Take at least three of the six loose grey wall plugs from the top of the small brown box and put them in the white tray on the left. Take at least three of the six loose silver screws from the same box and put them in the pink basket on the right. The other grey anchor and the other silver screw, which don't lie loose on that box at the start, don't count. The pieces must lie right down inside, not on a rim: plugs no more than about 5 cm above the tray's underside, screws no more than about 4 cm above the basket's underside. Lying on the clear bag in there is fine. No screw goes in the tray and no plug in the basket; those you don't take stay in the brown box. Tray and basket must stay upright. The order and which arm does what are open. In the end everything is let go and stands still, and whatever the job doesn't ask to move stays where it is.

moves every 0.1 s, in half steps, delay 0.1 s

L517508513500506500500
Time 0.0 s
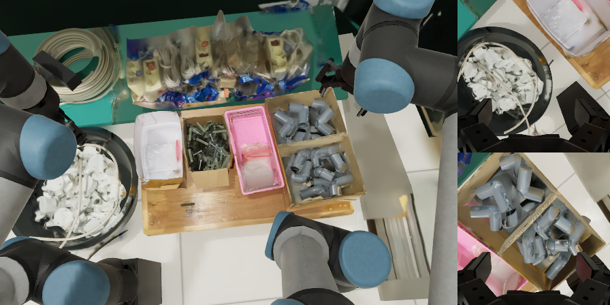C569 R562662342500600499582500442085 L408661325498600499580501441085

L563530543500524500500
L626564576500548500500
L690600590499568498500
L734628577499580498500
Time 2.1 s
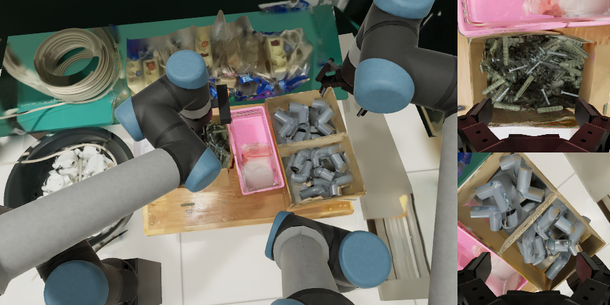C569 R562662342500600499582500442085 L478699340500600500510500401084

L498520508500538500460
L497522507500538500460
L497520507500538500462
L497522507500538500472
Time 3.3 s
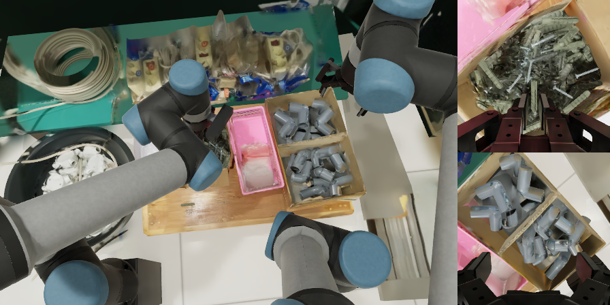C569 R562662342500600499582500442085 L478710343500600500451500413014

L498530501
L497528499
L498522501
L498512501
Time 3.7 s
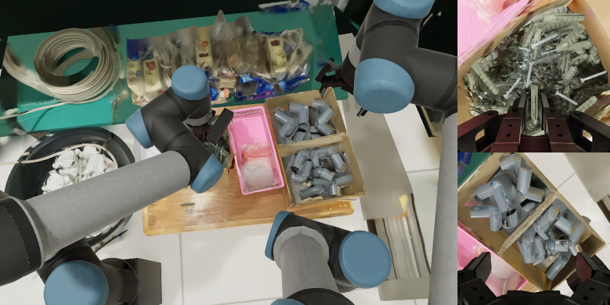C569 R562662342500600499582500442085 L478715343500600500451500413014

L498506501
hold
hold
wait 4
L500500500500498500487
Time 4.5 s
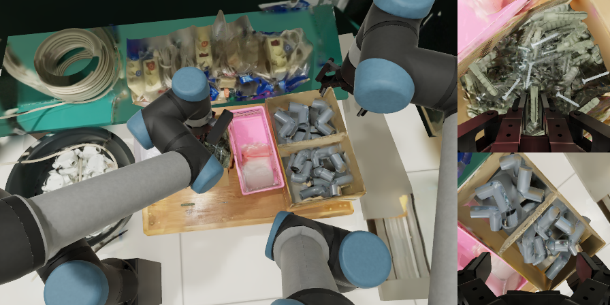C569 R562662342500600499582500442085 L478716343500600500451500413014

L500500500500498500487
L500500500500498500488
L500500500500500500494
L500500500500500500494
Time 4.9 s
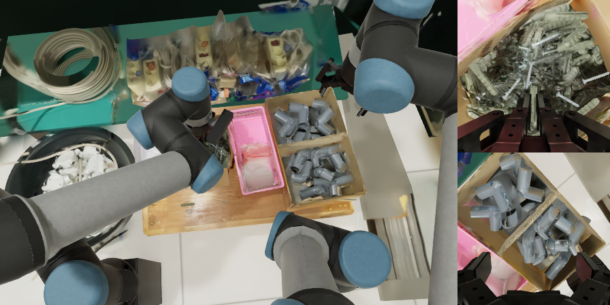C569 R562662342500600499582500442085 L478716343500600500452500412006

L500500500500500500494
L500488500
L500476500
L500466500
L501464502
L501462502
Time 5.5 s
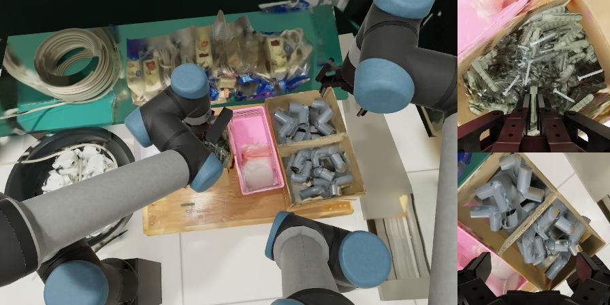C569 R562662342500600499582500442085 L477712343500600499452499412006

L504462502
L504474502
L504486502
L504494502
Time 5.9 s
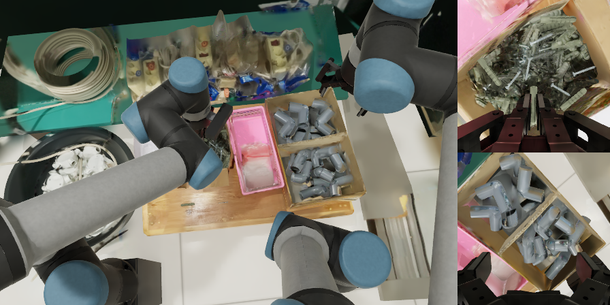C569 R562662342500600499582500442085 L477708343499600499452499412006

L504494502
L504494502
L504494502
L503494501
L501496502
hold
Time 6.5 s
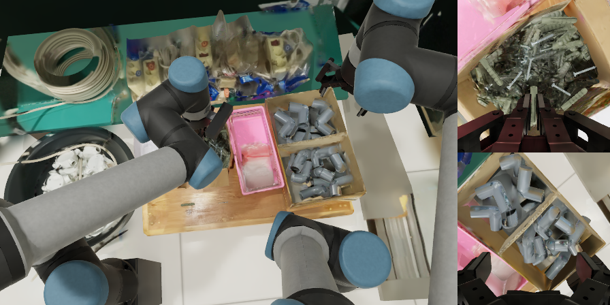C569 R562662342500600499582500442085 L477707343500600499452499412006

hold
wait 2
L468500501500484500494
L397498502500448500494
L335500494500416500494
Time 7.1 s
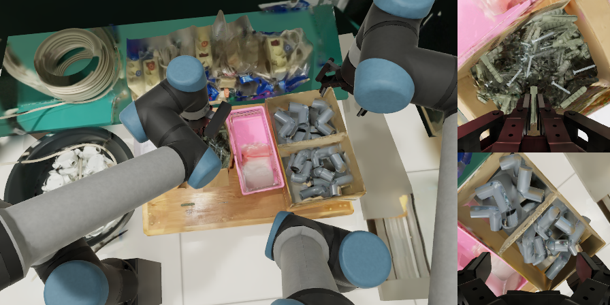C569 R562662342500600499582500442085 L474707343500600500458500409006

L348502488500422500494
L417504489500458500494
L476502496500488500494
L497502499
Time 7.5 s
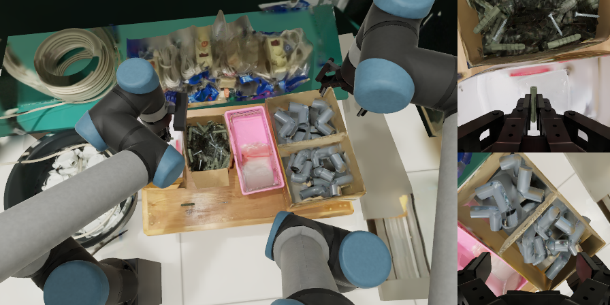C569 R562662342500600499582500442085 L452707342500600500495500400006

L496502498
L496502498
L496502498
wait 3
L492530503500496500494
L473592503500486500494
L454642498500476500494
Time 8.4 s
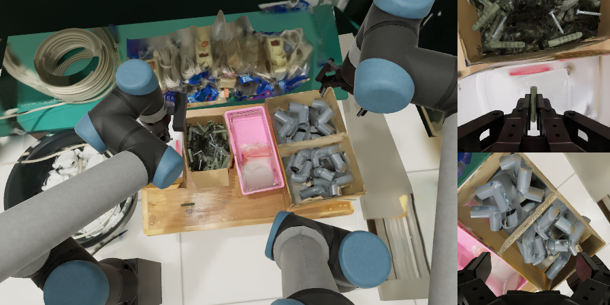C569 R562662342500600499582500442085 L451710342500600500497500400006

L451630491500476500494
L471568492500488500494
L491520496
hold
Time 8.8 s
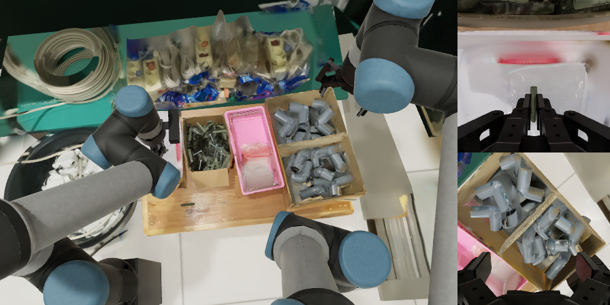C569 R562662342500600499582500442085 L445729342501600500508500400006

hold
hold
L500500500498500501514
L500500500498500501507
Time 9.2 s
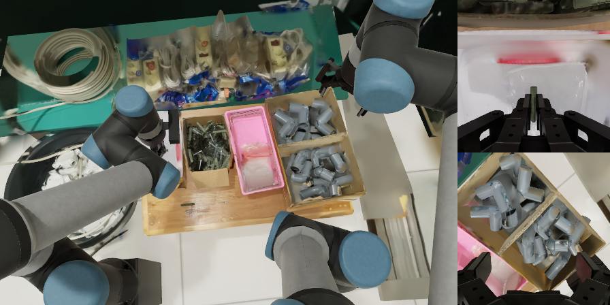C569 R562662342500600499582500442085 L445729341501600500508500400006

L500500500500500500507
L501500502
hold
hold
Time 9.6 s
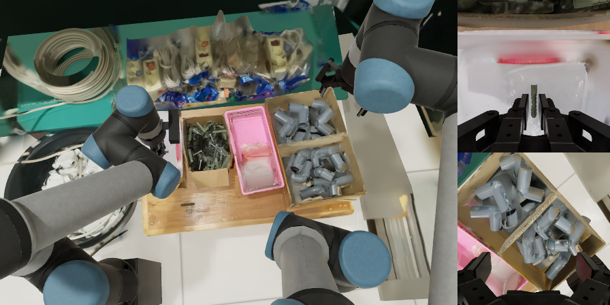C569 R562662342500600499582500442085 L445729342500600500508500400013

L510474505
L531416511
L546360513
L542364506
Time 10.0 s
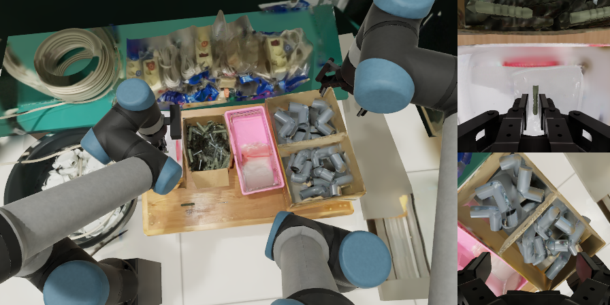C569 R562662342500600499582500442085 L447720343500600499508499400013

L523424502
L509478499
L503498501
L503498501
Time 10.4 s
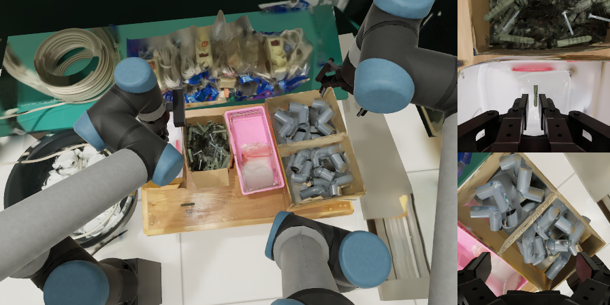C569 R562662342500600499582500442085 L451707343500600500508500400013

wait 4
L546494516
L648492546500498500500
L742498560
L729506544498496501500
L624508516
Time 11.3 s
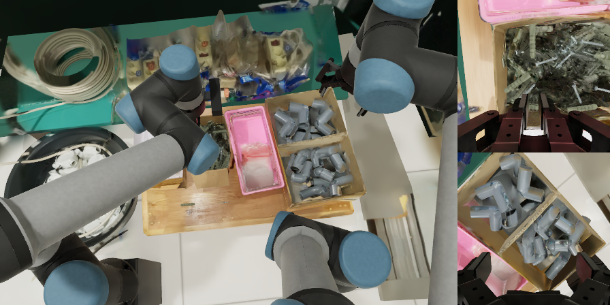C569 R562662342500600499582500442085 L479706351501600500509500400013

L533504503
hold
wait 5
L499514498
L499526498
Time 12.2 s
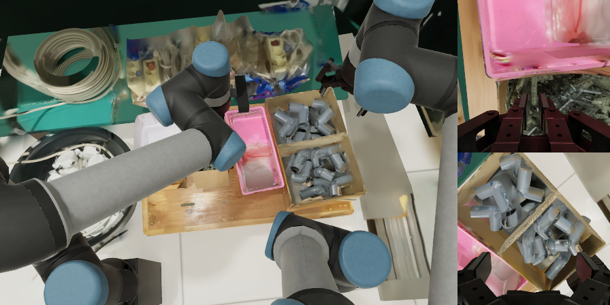C569 R562662342500600499582500442085 L489707352500600500510500400013

L501534497
L502534499
L501530497
L501528497
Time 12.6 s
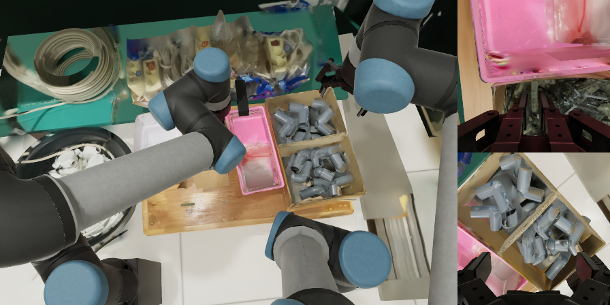C569 R562662342500600499582500442085 L489712352500600500510500401013

L501524497
L501516497
L501508497
L501504497
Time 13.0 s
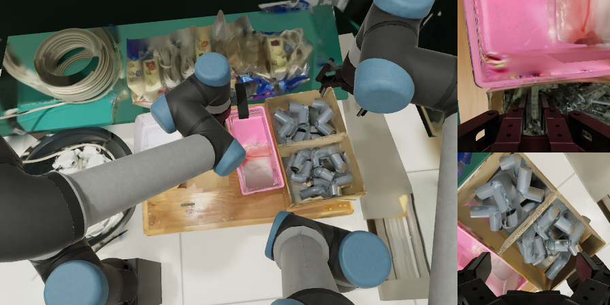C569 R562662342500600499582500442085 L489715352500600500510500401013

L501502497
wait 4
L500500500502498499487
L500500500502496499487
L500500500500496500489
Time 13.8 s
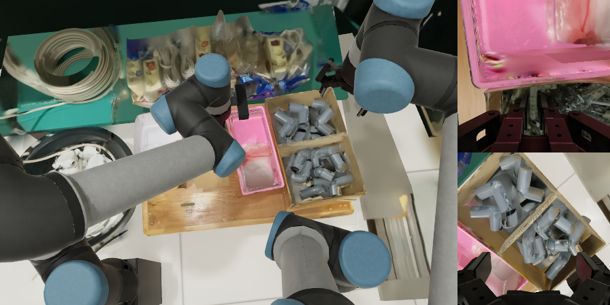C569 R562662342500600499582500442085 L489716351500600500511500401009

L500500500500498500494
L500500500500500500494
L498500501500500500494
L498488501
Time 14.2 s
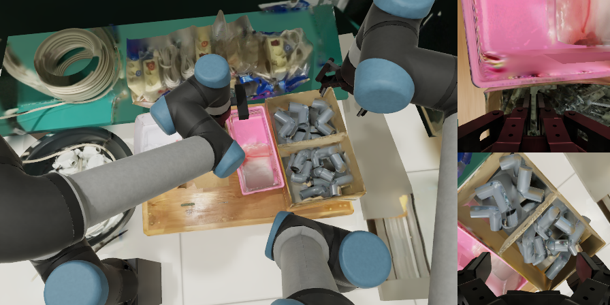C569 R562662342500600499582500442085 L489716351500600500511500401006

L500476500
L501466502
L501464502
L502462503
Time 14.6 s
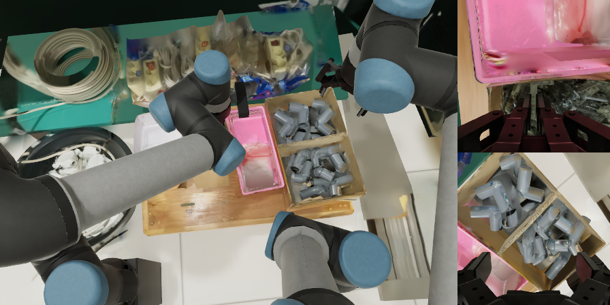C569 R562662342500600499582500442085 L489712351500600499511499401006

L501464502
L501476502
L501488502
L502496503
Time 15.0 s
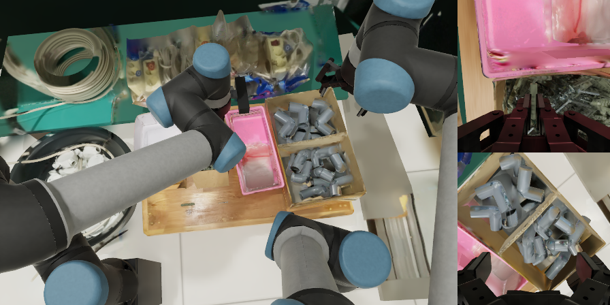C569 R562662342500600499582500442085 L489708351500600499511499401006

L502496503
hold
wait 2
L475498502
L416496501500506500494
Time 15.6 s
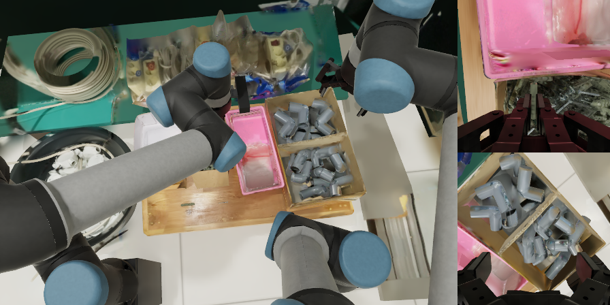C569 R562662342500600499582500442085 L489707351500600499511499401006

L349496497500512500494
L308500485500516500494
L317504474500514500494
L370506474500510500494
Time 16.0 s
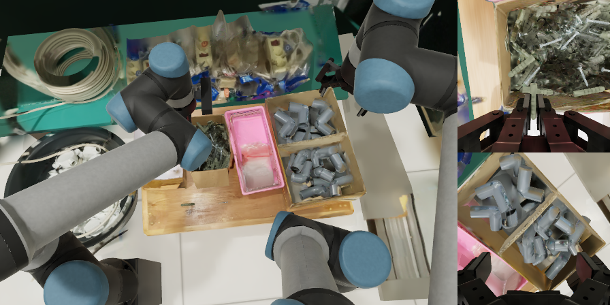C569 R562662342500600499582500442085 L463706350500600500505500400006

L438504485
L482504495
L496504498
L496504498
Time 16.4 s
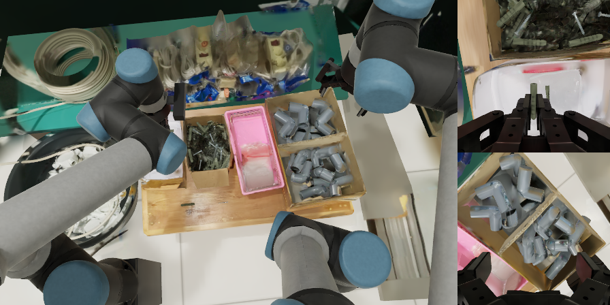C569 R562662342500600499582500442085 L451706348500600500501500400006

L498504497
L498504497
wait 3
L492530503500504500494
L476590503500512500494
L456642497500522500494
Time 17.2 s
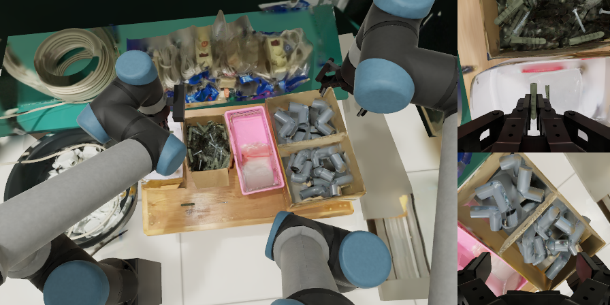C569 R562662342500600499582500442085 L450710348500600500500500400006

L456630490500520500494
L473570491500512500494
L493520497
hold
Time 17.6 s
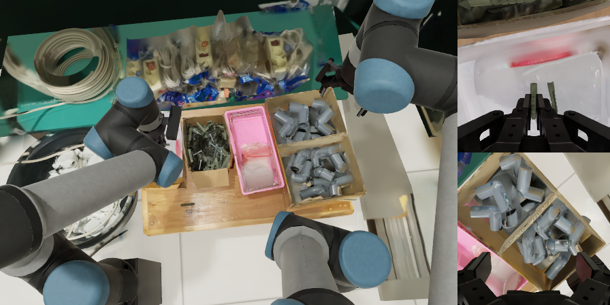C569 R562662342500600499582500442085 L444729347501600500490500401006

hold
hold
L500500500500500500514
L500500500500500500507
L500500500500500500507
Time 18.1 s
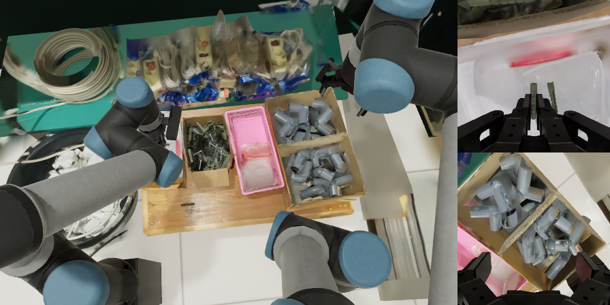C569 R562662342500600499582500442085 L444729347501600500490500401011

hold
hold
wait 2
L510474505500510500500
L531416511500534500500
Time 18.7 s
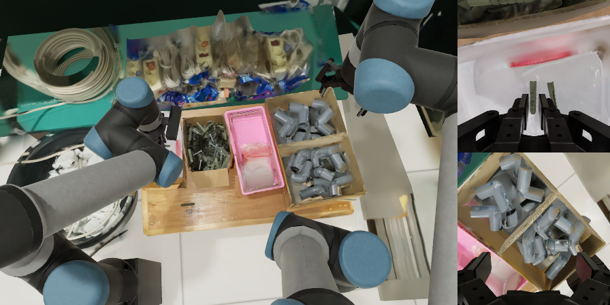C569 R562662342500600499582500442085 L444728347500600500489500401013

L545360512500556500500
L542364506500552500500
L523422502502528499500
L507476500502508499500
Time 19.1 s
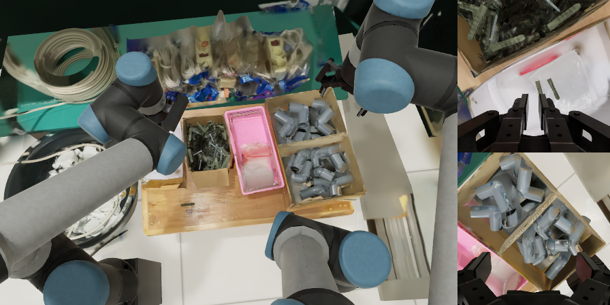C569 R562662342500600499582500442085 L450709348500600499463499407013

hold
hold
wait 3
L517500504500508500500
L555498515500526500500
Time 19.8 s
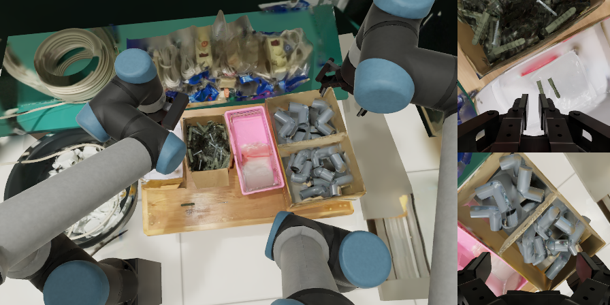C569 R562662342500600499582500442085 L451707348500600500460500408013

L603498527500550500500
L632500530500564500500
L631502523501564502500
L596502513501546502500
